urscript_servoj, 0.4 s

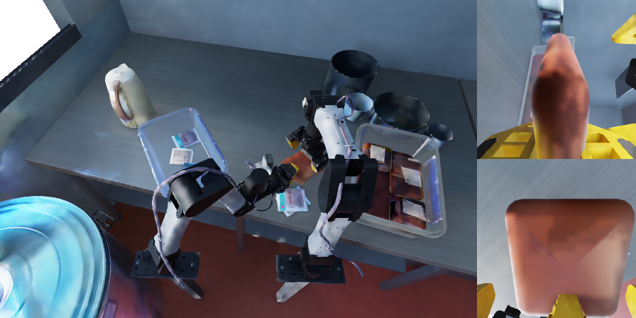R joints 2 100 91 -80 0 57, 326 -219 160, 3 1 -100, -82 -58 -2, 93. L joints -54 119 46 67 1 -91, 298 -190 112, 57 -82 -9, 6 -7 100, 16. Camera -179 -20 890, 56 3 -83, 3 -100 -1
servoj([0.0326, 1.7532, 1.5955, -1.3889, 0.0034, 0.9940]) # right
rq_move(2) # right
servoj([-0.9497, 2.0717, 0.7998, 1.1771, 0.0119, -1.5863]) # left
rq_move(212) # left

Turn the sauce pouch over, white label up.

servoj([0.0326, 1.7454, 1.7197, -1.5190, 0.0029, 0.9941]) # right
rq_move(0) # right
servoj([-0.9489, 2.0727, 0.8045, 1.2343, 0.0121, -1.5826]) # left
rq_move(226) # left
